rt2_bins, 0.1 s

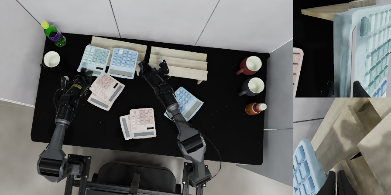R 514 10 131, 64 49 -59, -48 -35 -81, 0. L 441 250 169, 69 -18 -70, 69 -11 71, 13. Camera 192 -39 1394, 13 1 -99, 7 -100 0

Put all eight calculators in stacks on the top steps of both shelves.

0 128 128 128 128 128 128 255 129 128 128 128 128 129 255
